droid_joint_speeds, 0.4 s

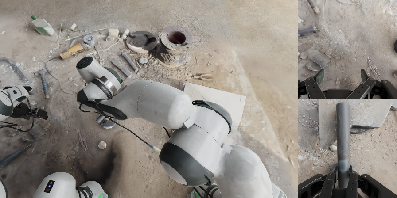R joints 39 44 11 -78 -10 114 86, 481 210 129, -6 -9 -99, -56 -82 11, 28. L joints 82 -11 -46 -143 -11 134 43, 370 569 200, 0 -1 -100, -1 -100 1, 88. Camera 150 3 893, 42 -1 -91, -1 -100 0

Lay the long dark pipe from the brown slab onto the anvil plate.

[0.00, 0.00, 0.00, -0.01, 0.00, 0.01, 0.00, 1.00, 0.00, 0.00, 0.00, 0.00, 0.00, 0.00, 0.00, 0.00]
